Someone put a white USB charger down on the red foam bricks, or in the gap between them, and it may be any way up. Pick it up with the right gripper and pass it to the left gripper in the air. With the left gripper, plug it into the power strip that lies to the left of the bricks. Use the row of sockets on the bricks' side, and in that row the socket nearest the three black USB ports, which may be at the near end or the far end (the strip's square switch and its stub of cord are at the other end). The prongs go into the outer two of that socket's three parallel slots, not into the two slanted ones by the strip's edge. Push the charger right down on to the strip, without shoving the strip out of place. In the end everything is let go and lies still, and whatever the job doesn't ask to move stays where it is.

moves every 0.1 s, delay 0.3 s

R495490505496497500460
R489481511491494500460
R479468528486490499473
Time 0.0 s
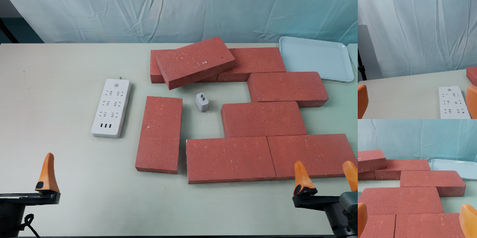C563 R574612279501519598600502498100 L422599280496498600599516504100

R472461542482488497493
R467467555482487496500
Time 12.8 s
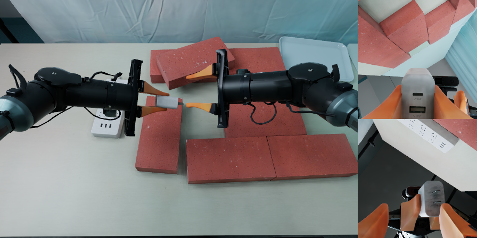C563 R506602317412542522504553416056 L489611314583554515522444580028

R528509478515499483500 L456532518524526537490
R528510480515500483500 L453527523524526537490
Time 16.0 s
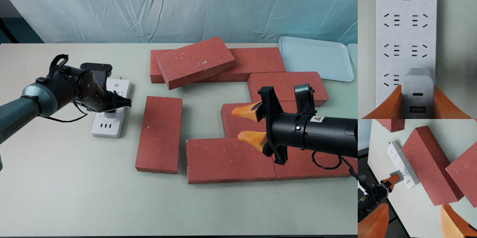C563 R529604298435563543536575445056 L446642331501595530600502492028

L496502501
L496501501
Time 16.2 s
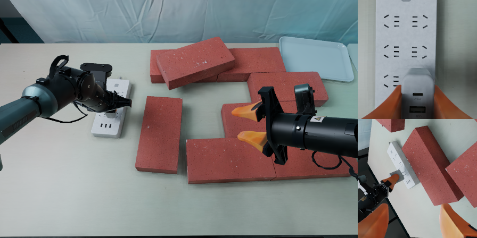C563 R529604298435563543536575445056 L446643331501595531600502492028

L496500501
L496500501
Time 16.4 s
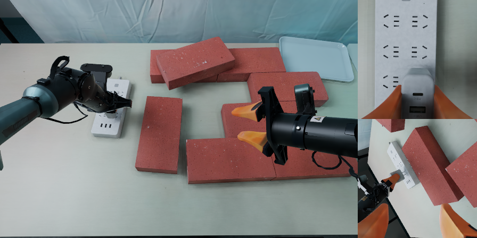C563 R529604298435563543536575445056 L446643331501595531600502493028

L496500501
L497500501
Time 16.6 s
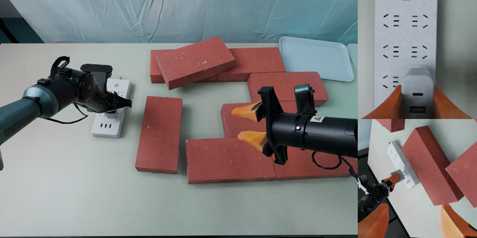C563 R529604298435563543536575445056 L445643331501595531600502493028

hold
hold
hold
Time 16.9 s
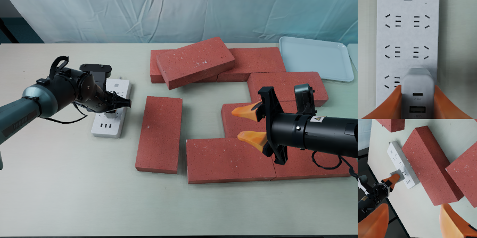C563 R529604298435563543536575445056 L445643331500595531600502493028

hold
L499501500
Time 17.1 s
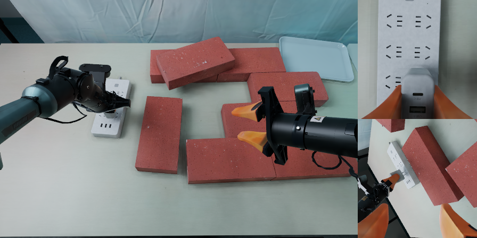C563 R529604298435563543536575445056 L445643331500595531600502494028

L498502500
L498502500
L499503500
L500503500
L501503500
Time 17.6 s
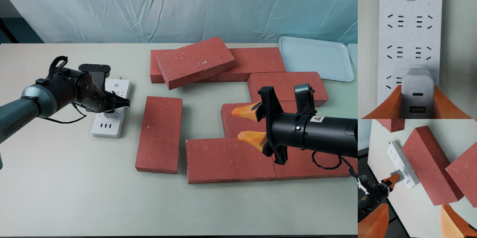C563 R529604298435563543536575445056 L444644332500595531600502494028

L501503499
L501504499
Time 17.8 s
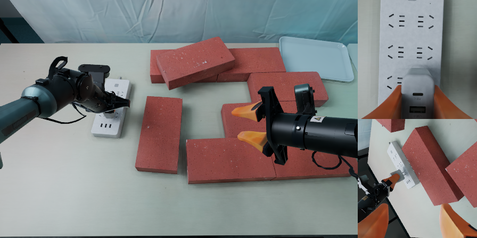C563 R529604298435563543536575445056 L444644332500595531600502494028

L501506500
L501508500
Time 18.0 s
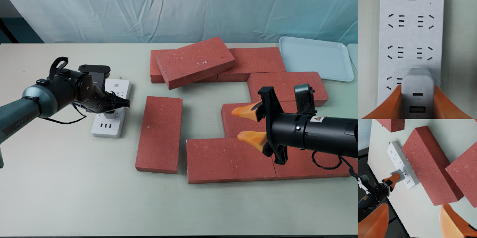C563 R529604298435563543536575445056 L444644332500595531600502494028

L501508500
L501508500
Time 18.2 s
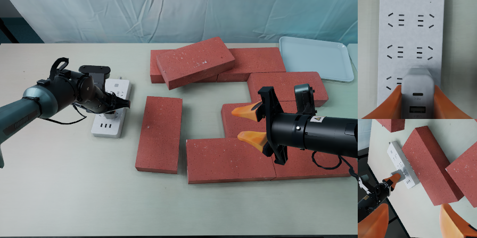C563 R529604298435563543536575445056 L444645332500595531600502494028

L501508500
L501507500
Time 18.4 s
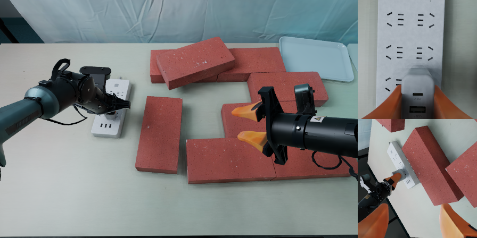C563 R529604298435563543536575445056 L444647332500595531600502494028

L501505499
L501503499
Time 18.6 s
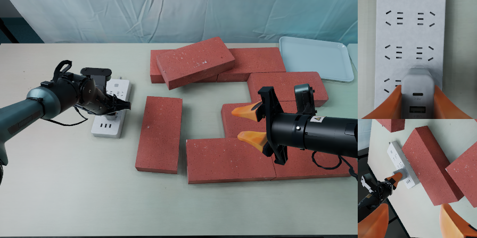C563 R529604298435563543536575445056 L444648332500595531600502494028

L501503499
L501503499
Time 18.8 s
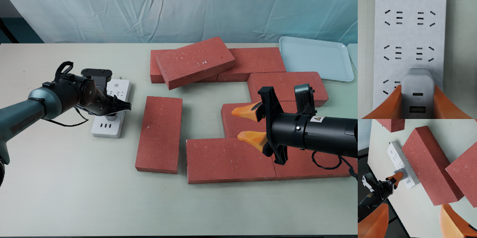C563 R529604298435563543536575445056 L444648332500595531600502494028

L501503499
L501503499
L501503499
L501502499
L501502499499501500531
L501502499499501500531
L501502499499501500524
L501501499499500500505
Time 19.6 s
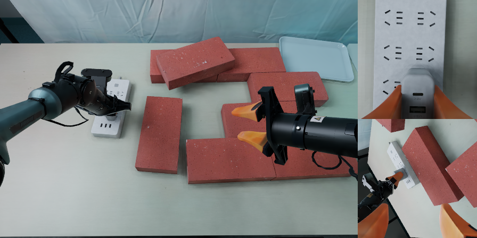C563 R529604298435563543536575445056 L444648332500595531600502494033

hold
hold
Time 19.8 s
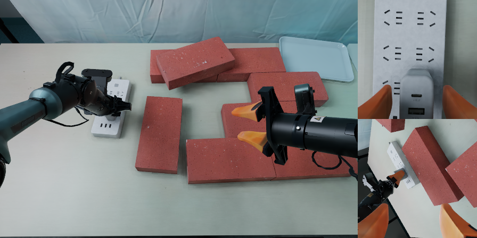C563 R529604298435563543536575445056 L444649332500595531600502494056

hold
L500491498
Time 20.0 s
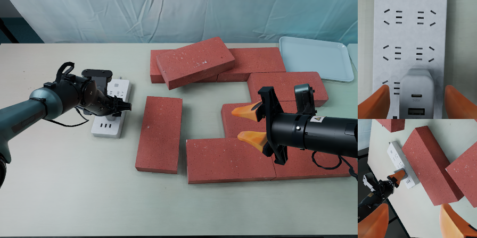C563 R529604298435563543536575445056 L444649332500595531600502494056

L499483496501500500500
L499467493
L500453491
L500446488
